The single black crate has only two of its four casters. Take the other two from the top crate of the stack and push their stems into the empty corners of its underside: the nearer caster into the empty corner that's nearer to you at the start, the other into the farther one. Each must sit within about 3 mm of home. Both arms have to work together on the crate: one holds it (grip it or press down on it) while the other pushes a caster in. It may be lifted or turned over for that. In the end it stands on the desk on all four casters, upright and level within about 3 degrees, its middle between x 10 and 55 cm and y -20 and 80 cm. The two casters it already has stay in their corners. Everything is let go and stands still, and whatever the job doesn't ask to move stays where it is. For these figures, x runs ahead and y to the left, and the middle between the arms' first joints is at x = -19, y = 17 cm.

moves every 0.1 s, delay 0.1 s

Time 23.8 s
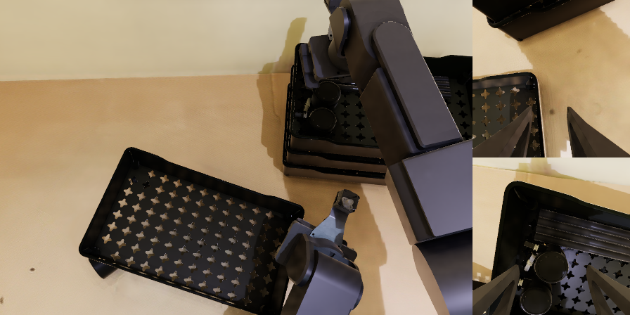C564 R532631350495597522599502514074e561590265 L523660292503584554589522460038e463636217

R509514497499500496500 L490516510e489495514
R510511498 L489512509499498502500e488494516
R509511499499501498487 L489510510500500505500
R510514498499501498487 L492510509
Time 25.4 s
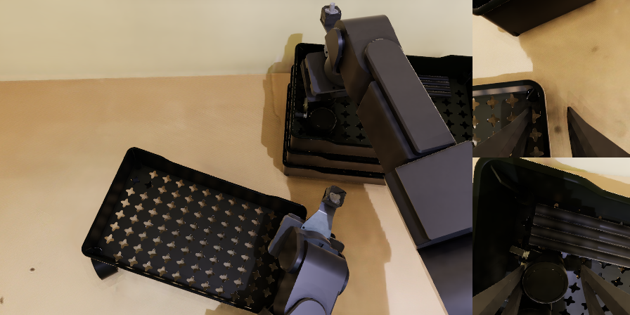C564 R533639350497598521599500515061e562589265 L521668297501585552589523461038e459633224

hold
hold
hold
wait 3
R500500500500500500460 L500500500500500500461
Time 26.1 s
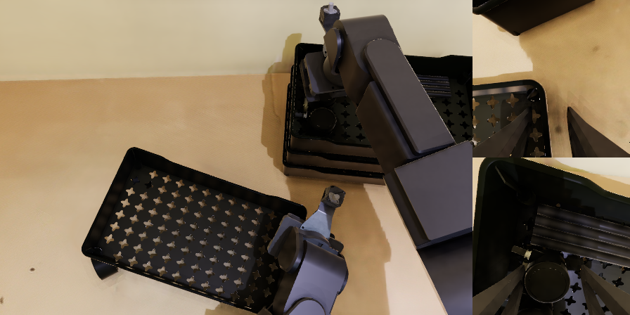C564 R533639350497598522599500515061e562589265 L520668297501585552589523461038e459633224

R501500500500500500460 L500500500500500500461
R501500500500500500460 L500500500500500500477
R501500500500500500460 L501501499500500500494
R501501500500500500460 L500503496499499500495
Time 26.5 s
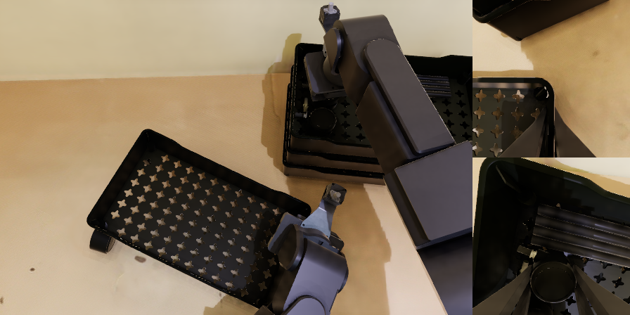C564 R533639350497598522599500515043e562589265 L521667298502584554589524460005e459633225

R501500500500500500460 L500502497499500500495
L501502497
R501494501501500500490 L498494497501500499495
R501486502503500500490 L496485497502501497495
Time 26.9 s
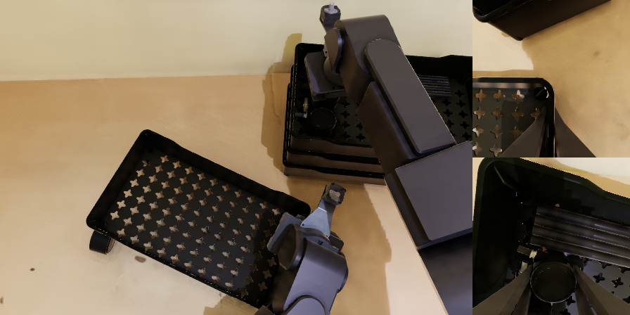C564 R533639350497598521599500515043e562590265 L520667298501584554589524461005e458633224

R502469504507500501490 L488465495507503491495
R504455506510500501490 L483449493511506485495
R501446504515498502490 L477436493515506482495e452504484
R497444500518496502490 L474429495518506480495e452502483
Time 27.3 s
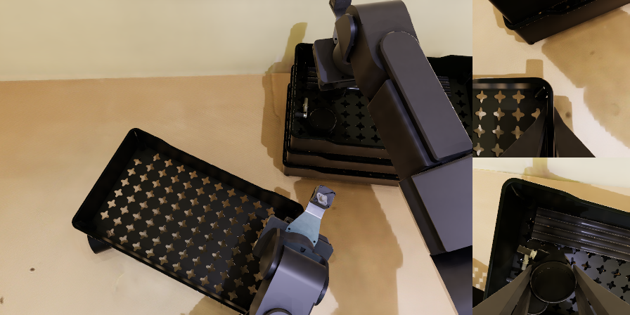C564 R535628350496596529599500514043e567592263 L515656295514580558589516457005e448634221

R486463484519492501490 L473429493519507479495
R478479471520489501490e522531476 L471432490518507478496
R473491462519487501490e523534472 L471437489518507478496
R474492460519486499490 L469442488518507479496
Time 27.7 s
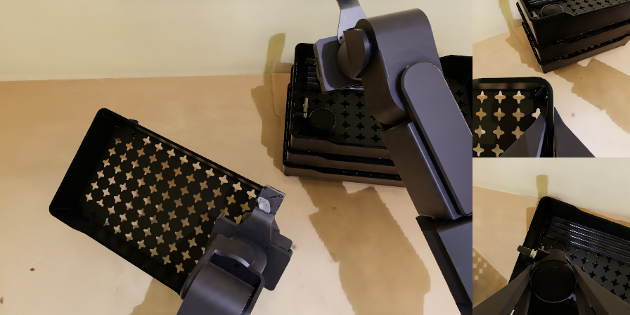C564 R530617343490586550597497525043e574602256 L505632294541557571586500450005e429634214

R473487462520486500490 L468451487517507480496
R471487461520486501490 L466458488517506481496
R474489461519487500490 L466468489517506481496
R474491460518487500490 L467475488516506482496
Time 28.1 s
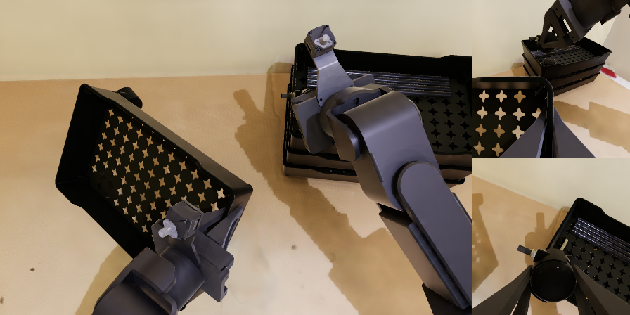C564 R519615328479570568591489540043e580613244 L493614290563522575578487439004e412630203

R474491460519487500490 L466487489514505483496
R474492460519487500490 L465493493515505483496
R475494459517487500490 L463502495515505483496
R475494459517487500490 L463507496514505483496
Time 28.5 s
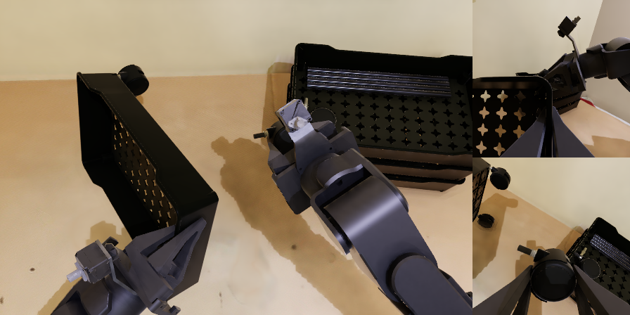C564 R509613313465551579582476552043e584621234 L482608284572485568565482426004e401626192

R474493462516489500490 L466516498511504485496
R473495465513490500490 L470521499510503487496
R473496476507494501490 L478518501507501492496
R476497485 L485513504504500495496
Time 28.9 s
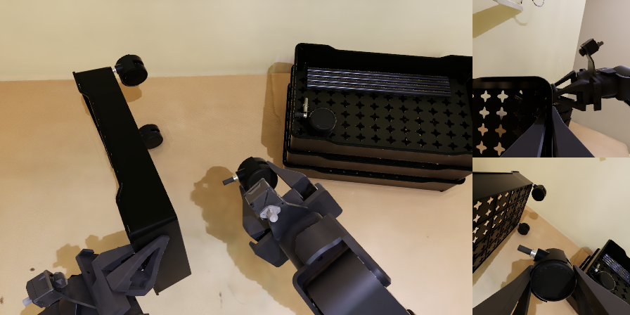C564 R498613298453535581573464558043e585625227 L470612281570455556554482418004e397623189

R479495493 L494509503
R482494494 L497506505
R492497498 L498503504
R496497500 L499503504
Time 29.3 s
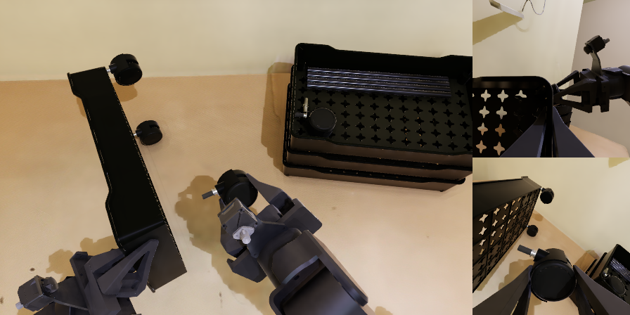C564 R493612295453534581573464558043e581627227 L469614280569453554553483417004e397623189

R496497500 L499503504
R496496500 L499503504
R496496500 L499503503
R496496500 L499503502
R496497500 L500502501
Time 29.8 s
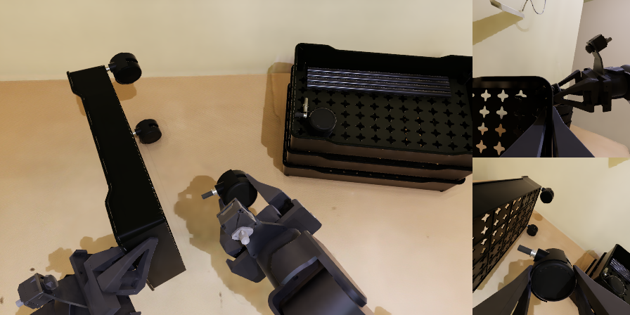C564 R493612295453534581573465558043e581627227 L468614281570453555553483417004e397623190

R498499500
R500499500
R500500501
hold
R489503494499501502490
R478506489498501504490
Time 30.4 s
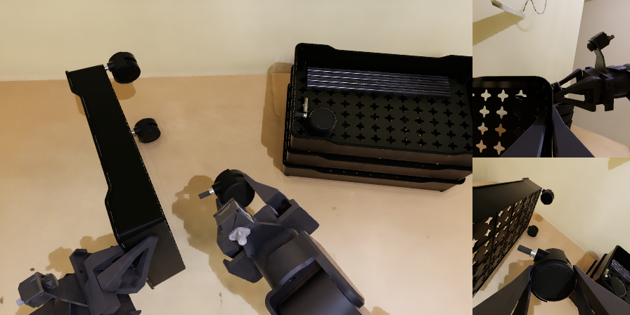C564 R492611295453533582574464557043e579628227 L468614282569453555554483417004e398624190

R471507485497499503490
R478505489
R491504497
R498505500
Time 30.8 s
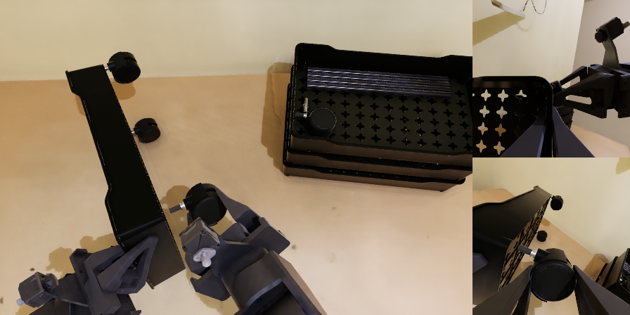C564 R483611290451532581575468557043e572631225 L468614282569453555554483417004e398624190

R501506502
R501506502
R501505502
R501505502
R501503501
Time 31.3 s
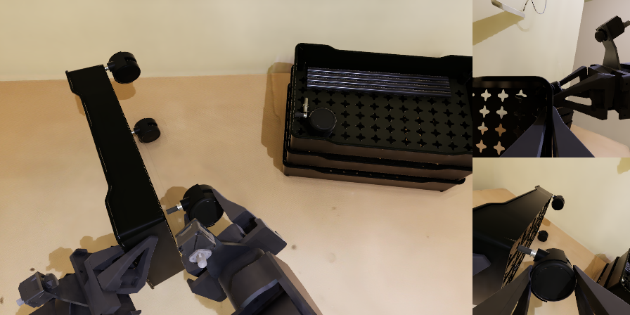C564 R483611290452533581575468558043e571631225 L468614282569453555554483417004e398624190

R501502501
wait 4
R499502500
R497503499
R495502498
R492500496
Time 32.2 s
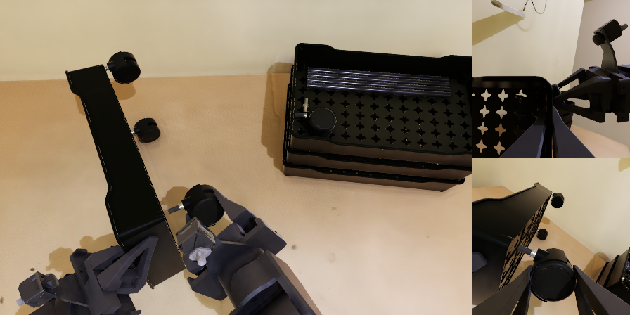C564 R483613291453533581575468557043e571631225 L468614282569453555554483417004e398624190

R490498495
R490498495
R493499497
R494500497
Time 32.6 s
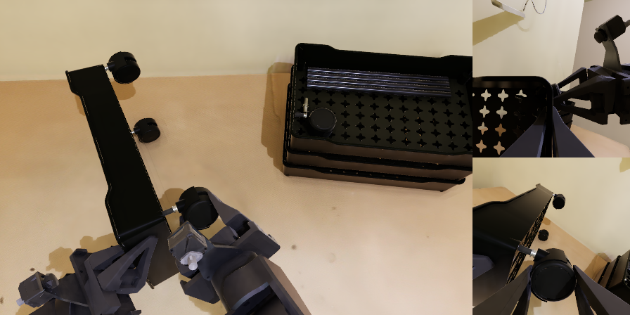C564 R481613290453533582576468556043e569631225 L468615282569453555554483417004e398624190

R494500497
R494499497
R494498497
R495498497
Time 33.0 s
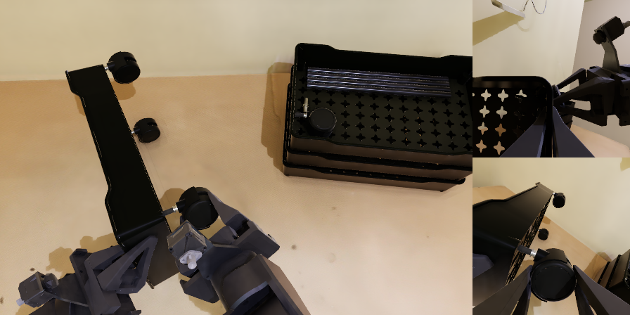C564 R481613290453534582576468556043e569631225 L468614282569453555554483418004e398624190

R495497497
R495497497
R496498497
R497499497
R497499497
R504500501
R510501504
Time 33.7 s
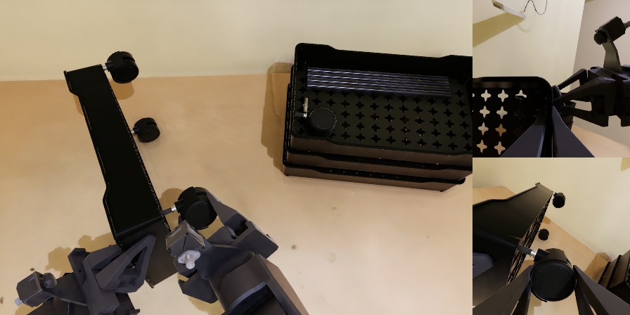C564 R481613290453533582576468557043e569631225 L468614282569453555554483418004e398624190

R523502510
R535502515
R543499520501503499490
R543496522502504499490
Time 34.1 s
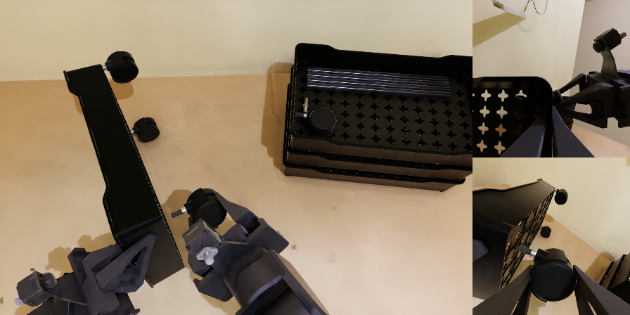C564 R485616291450535579574470560043e574630225 L468614282569453555554483418004e398624190

R528493515502503499490
R517491510502502500490
R504490504
R498490501502502500490
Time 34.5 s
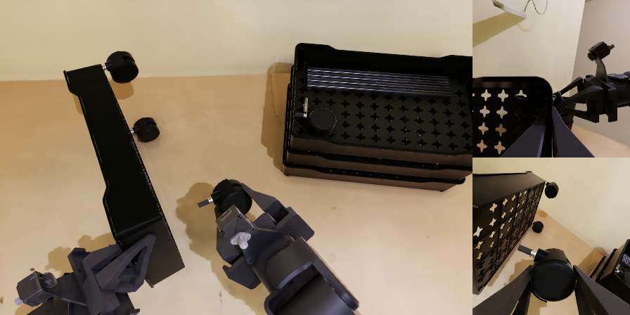C564 R492617294451535580574469560043e580629224 L468614282569453555554483418004e398624190

R490490498502502500490
R482490494
R484493494
R488496495
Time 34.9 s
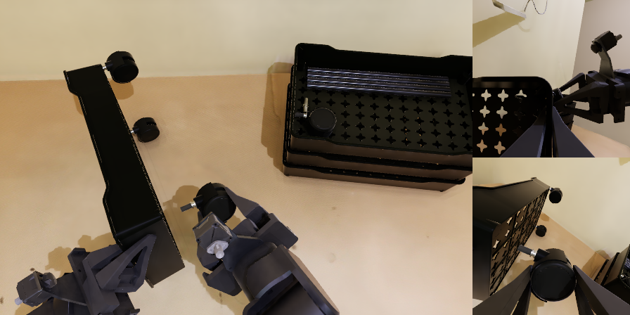C564 R484614291451534580575469559043e574630225 L468614282569453555554483418004e398624190

R496498500
R502499502
R508501505
R508501505
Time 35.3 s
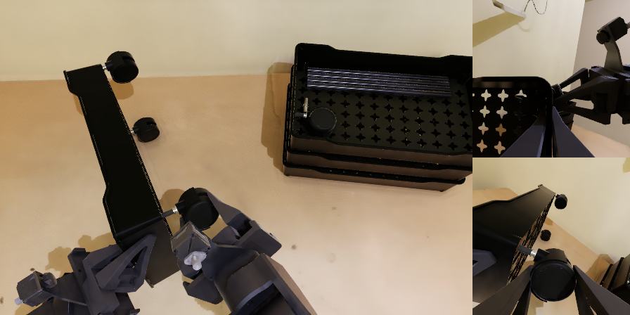C564 R481613290451533580575469559043e571631225 L468614282569453555554483418004e398624190

R508501505
R508501505
R508501505
R506501504
R506501504
R505500503
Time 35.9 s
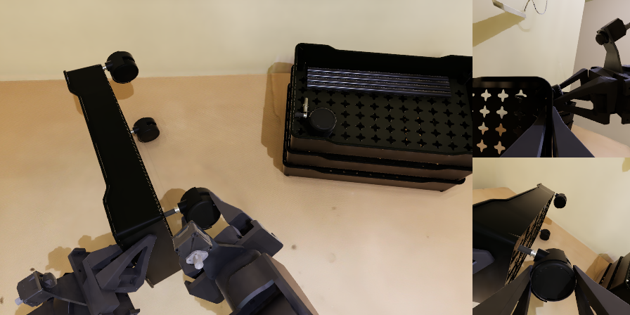C564 R482613290451533581575469558043e571631225 L468614282569453555554483418004e398624190

R503500502
hold
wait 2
R498499500
R496498500
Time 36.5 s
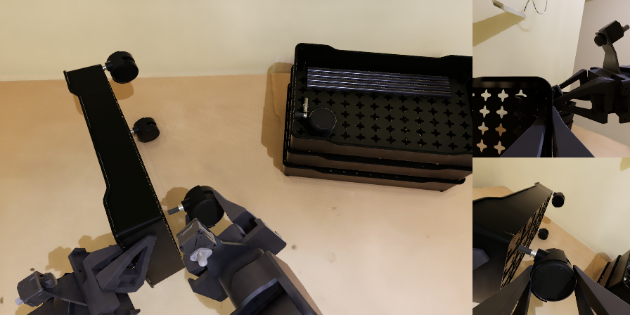C564 R483613290452533581575468558043e571631225 L468614282569453555554483418004e398624190

R493498498
R490499497
R487498495
R485498494
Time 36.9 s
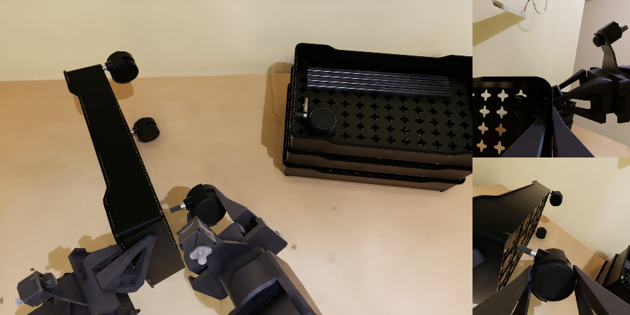C564 R483613291454534582576467556043e571631225 L468614282569453555554483418004e398624190

R488499494
R491499495
R493499496
R492499496
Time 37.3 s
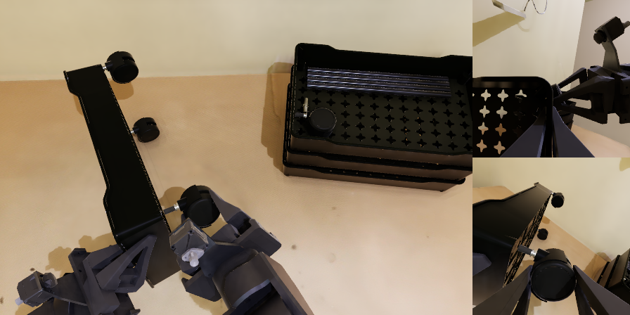C564 R482613290453534582576468557043e569631225 L468614282569453555554483418004e398624190

R492499496
R493499496
R494499497
R497500498
R497500498
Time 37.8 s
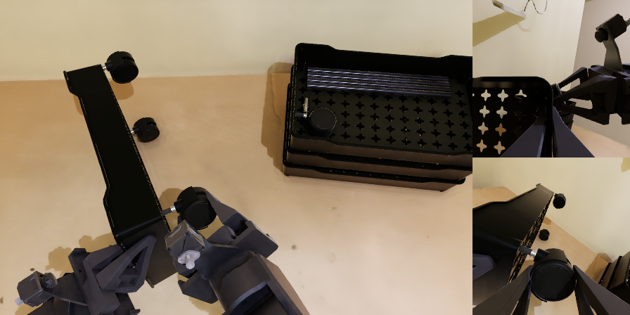C564 R481612290453533581576468557043e569631226 L468614282569453555554483418004e398624190

R497500499
hold
hold
hold
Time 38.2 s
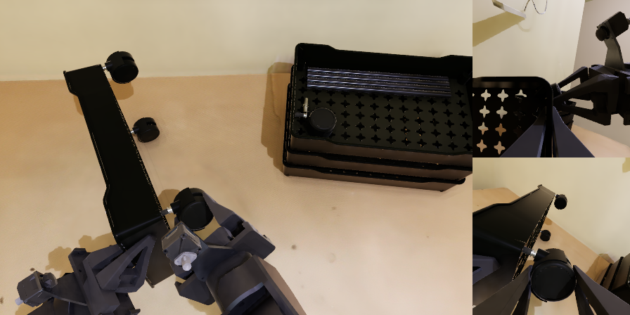C564 R480612289452533581575468558043e568631226 L468614282569453555554483418004e398624190

hold
R495499497500498501490
R488498494500496501490
R483498492499495501490
R477497488499494502490
R471496485499492503490
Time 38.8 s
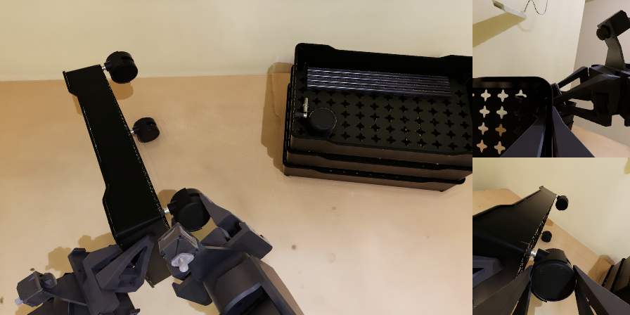C564 R479612289451533581575469558043e567631226 L468614282569453556555483418004e398624190

R466495482499490503490
R471495483499492502490
R473495483499492502490 L502500499
R487496488500496501490 L504500498
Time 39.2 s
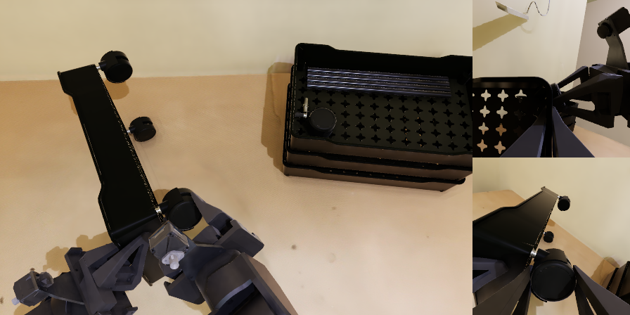C564 R476612289450533580574470560043e566631227 L466614283568453557556483419004e397623190

R501499494500499500490 L505500498
R509500498501501500490 L505500498
R516501502501503499490 L504500498
R514501501 L504500498
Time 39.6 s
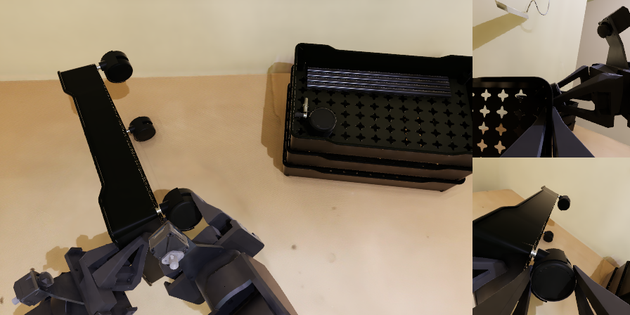C564 R477613289450534580574469560043e566631227 L467615283568454556556483419004e397623190

R511500502 L502499499
R509500502
R509500502
R509500502
R509500502
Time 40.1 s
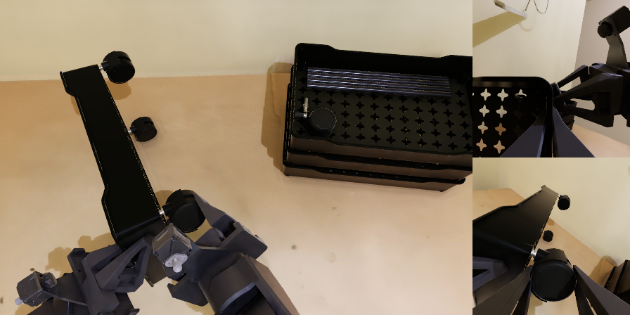C564 R478613289450534580574468559043e567631226 L467615282569454556555483418004e398624190

R508500503
R506500503 L499499501
R505500503 L498499501
R505500503 L498499501
R505500503 L498499501
R505500503 L498499501
R505500503
R505500503
R505500503
R505500503
R504500502 L498500500500500500514
R502500502 L498501499500500500512
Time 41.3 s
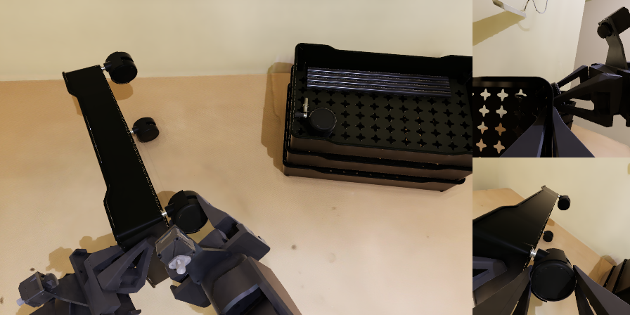C564 R478613289450534580574468559043e568631226 L468615282569454555554483418005e398624190

R502500502 L499510499498500504509
R498499500 L500519498496501507500
R497499499 L501534495493502512500
R497499499 L501547494489502516500
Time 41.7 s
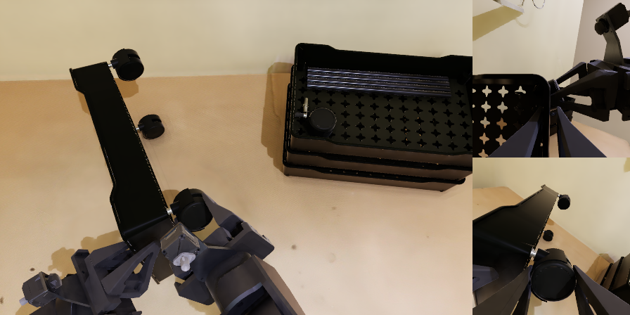C564 R480613289452534581575468558043e568631226 L469617281572458555554484417015e397623190

R497499499 L502554494487501516500
R497499499 L504554493488502516500
R497498499 L504548495489502515500
R498499499 L502542497490501514500
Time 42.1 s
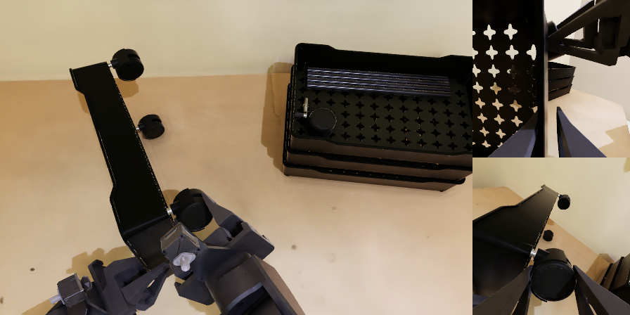C564 R480613289452534581575468558043e568631226 L472637279581486556554484418015e395622190

R498499499 L501530498494501510500
R498499499 L500520499496500506500
R498499500 L498513500497500504500
R498499500 L498507500
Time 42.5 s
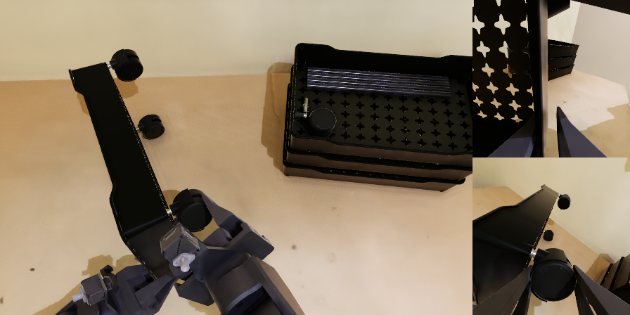C564 R479613289452534581575468558043e568631226 L473644278583496556555485418015e395622190

R499498499 L497506500499500501484
R499498499 L497506501499500501484
L499506498
L500505498
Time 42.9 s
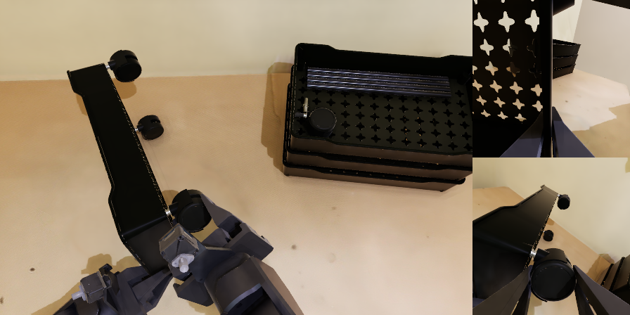C564 R479613289452534581575468558043e568631226 L472644279582497557556485418004e395621190

L500505498
R500499500500500500518 L500504499
R500499500500500500518 L500504499
R504497493500500500516 L500503499
